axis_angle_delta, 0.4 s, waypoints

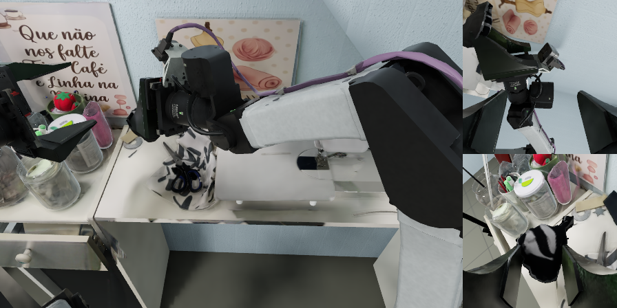R 360 197 183, 48 85 -23, 77 -53 -36, 46. L 269 256 298, 89 -43 -14, 21 13 97, 86. Camera -98 9 558, 70 3 -71, 3 -100 -1

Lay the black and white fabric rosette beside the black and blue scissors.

right position: 1.4 2.2 -5.4; rotation: -1.00 0.06 0.03 15.5; gripper: 0.0
left position: -1.6 0.7 1.3; rotation: 0.59 -0.28 0.76 6.1; gripper: 8.7
